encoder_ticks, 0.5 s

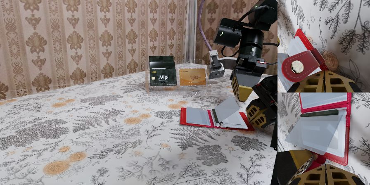R joints 36 102 54 -27 -40 11, 210 -27 47, -22 63 -75, 42 -63 -65, 0. L joints -78 96 40 -15 -34 30, 155 31 20, 61 -14 -78, -76 16 -63, 0. Camera -8 536 228, 69 -65 -30, -69 -73 0
2452,3214,2663,1737,1594,2168,0,1161,3135,2499,1878,1656,2393,0

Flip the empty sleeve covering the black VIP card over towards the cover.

2462,3266,2690,1766,1604,2177,0,1171,3155,2478,1894,1660,2396,0
